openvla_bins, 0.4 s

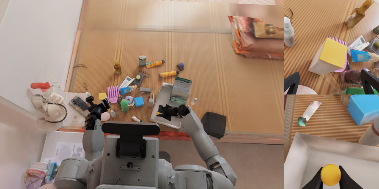R 116 139 1380, -74 16 66, 14 -92 38, 22. L -274 53 1284, 1 -51 86, 89 -39 -25, 89. Camera 1378, 0 -38 -93

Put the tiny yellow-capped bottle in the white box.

128 130 133 128 128 128 0 128 128 128 128 128 128 252
